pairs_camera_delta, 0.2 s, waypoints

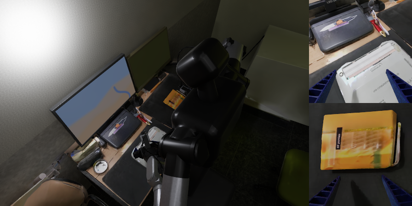R 222 0 1415, -40 30 86, 58 -64 50, 82. L -59 247 1112, -32 -18 93, 91 -32 25, 102. Camera 1153, -1 -62 -79

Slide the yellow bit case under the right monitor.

R: position x=-9 y=+8 z=+15 rotation rx=+0.0 ry=+0.2 rz=+1.0 grip=+1 | L: position x=+0 y=+0 z=+0 grip=+1
